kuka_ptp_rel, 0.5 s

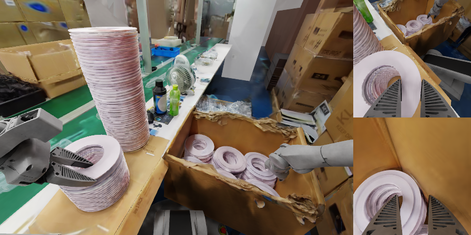R joints 4 -61 -131 -85 156 26 -35, 363 -546 -194, 32 -41 -86, -85 -52 -7, 75. L joints 153 57 -99 -153 -52 57 -57, 117 270 175, 28 -41 -87, -85 -53 -2, 50. Base. Camera -113 25 543, 81 -1 -59, 0 -100 2

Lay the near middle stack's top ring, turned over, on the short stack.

R: PTP_REL {A1 -3.41, A2 0.26, A3 3.63, A4 1.72, A5 -1.26, A6 -0.70, A7 -0.33}
R: GRIP(76.1)
L: PTP_REL {A1 0.09, A2 -0.84, A3 0.80, A4 -0.57, A5 0.00, A6 -0.44, A7 0.88}
L: GRIP(39.7)
